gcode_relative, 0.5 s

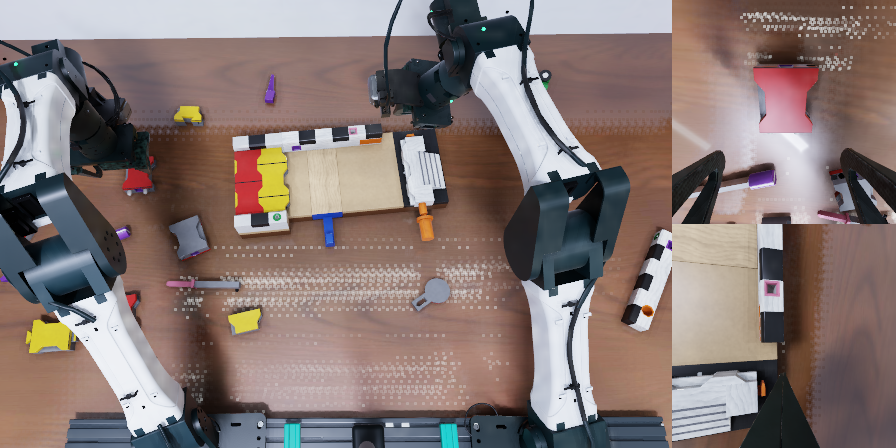R 514 -61 112, 19 44 -88, 96 9 25, 0. L 429 416 73, 0 2 -100, 9 -100 -2, 84. Camera 54 30 794, 35 2 -93, 0 -100 -2

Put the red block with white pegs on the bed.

T1 G91 G1 X-0.1 Y0.0 Z0.0
T2 G91 G1 X2.0 Y-1.4 Z-18.1 A-0.4 B0.0 C-0.4 S84.3
